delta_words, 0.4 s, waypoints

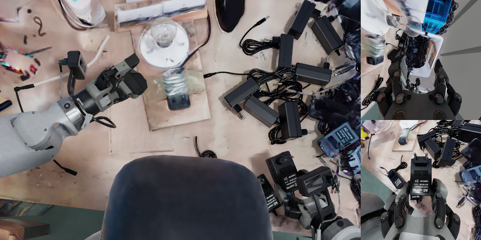R 231 1171 67, -47 56 69, 88 25 40, 53. L -89 1094 296, 80 8 60, -9 -97 25, 68. Camera 1280, 0 99 17, 100 0 0

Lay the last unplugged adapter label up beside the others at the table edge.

R right 54 down 28 near 51 tipaway 5 tipright 12 close 41 L right 0 tipaway 0 open 1
